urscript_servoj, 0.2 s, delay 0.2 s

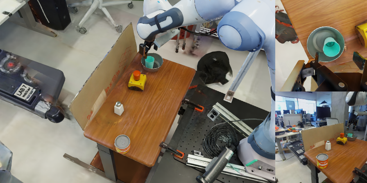R joints -8 33 -13 -104 10 137 -12, 617 -229 120, 2 -1 -100, 24 97 -1, 77. Camera 233 574 1013, 29 -51 -81, -87 -50 0
servoj([-0.1382, 0.5771, -0.2355, -1.8092, 0.1695, 2.3865, -0.2156])
rq_move(32)

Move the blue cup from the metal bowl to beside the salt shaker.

servoj([-0.1551, 0.6376, -0.2296, -1.7425, 0.1903, 2.3630, -0.2156])
